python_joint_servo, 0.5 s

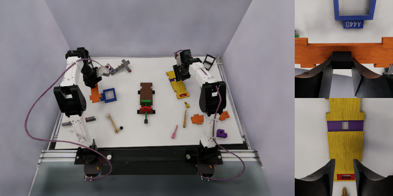R joints 11 123 104 -44 -2 -6, 485 -212 83, 45 13 -88, 29 -96 1, 35. L joints 6 121 116 -82 15 82, 413 339 134, 9 -25 -97, -97 -24 -2, 34. Camera -184 -1 961, 51 1 -86, 0 -100 -1
right.servo_j([0.192, 2.141, 1.808, -0.761, -0.040, -0.100])
right.gripper.move(0.035)
left.servo_j([0.097, 2.113, 2.026, -1.426, 0.261, 1.424])
left.gripper.move(0.034)

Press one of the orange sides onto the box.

right.gripper.move(0.036)
left.servo_j([-0.062, 2.152, 2.093, -1.411, 0.216, 1.140])
left.gripper.move(0.000)
